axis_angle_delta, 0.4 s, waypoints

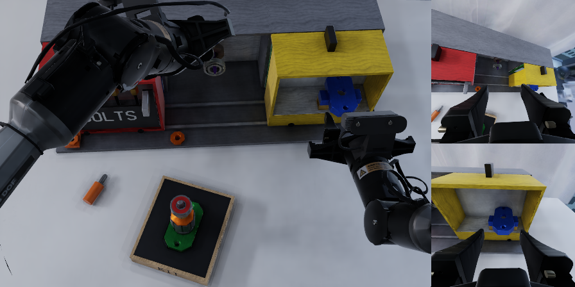R 403 -203 98, 94 6 -34, 7 -100 1, 62. L 402 64 276, 63 -24 -74, 8 -93 36, 55. Camera -9 17 755, 48 0 -88, 1 -100 0

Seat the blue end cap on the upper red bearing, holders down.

right position: 3.6 0.2 -1.4; rotation: 0.97 0.00 -0.23 0.2
left position: 0.0 0.0 0.1; rotation: -0.90 0.34 0.26 0.1; gripper: 5.5
